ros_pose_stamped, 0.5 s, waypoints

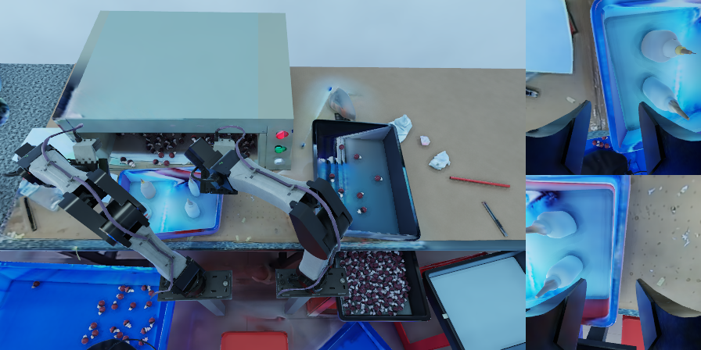R 260 104 123, 48 14 -86, 1 -99 -16, 52. L 263 440 123, 47 -21 -86, -10 -98 19, 51. Camera -159 -4 926, 50 -3 -87, -3 -100 2
right_pose: {position: {x: 0.2602, y: 0.1039, z: 0.1232}, orientation: {x: -0.965, y: 0.016, z: -0.248, w: 0.077}}
right_gripper: {position: 0.0524}
left_pose: {position: {x: 0.2633, y: 0.4399, z: 0.1226}, orientation: {x: 0.963, y: -0.025, z: 0.245, w: 0.105}}
left_gripper: {position: 0.0506}

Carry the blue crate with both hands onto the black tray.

right_pose: {position: {x: 0.2761, y: 0.1165, z: 0.0263}, orientation: {x: -0.966, y: 0.005, z: -0.247, w: 0.079}}
right_gripper: {position: 0.0514}
left_pose: {position: {x: 0.2709, y: 0.4308, z: 0.0278}, orientation: {x: 0.963, y: -0.013, z: 0.251, w: 0.097}}
left_gripper: {position: 0.0500}
